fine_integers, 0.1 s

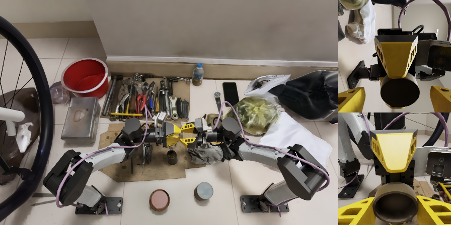R 233 -5 236, 1 100 0, 100 -1 0, 38. L 234 16 237, 2 -100 -1, 1 -1 100, 67. Camera -104 44 994, 51 1 -86, -1 -100 -1
23280,-463,23605,-12141,-12014,-12137,3831,23401,1587,23684,15840,234,27,6743

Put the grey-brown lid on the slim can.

23280,-463,23607,-12132,-12016,-12147,0,23292,1165,24227,15744,89,27,6718
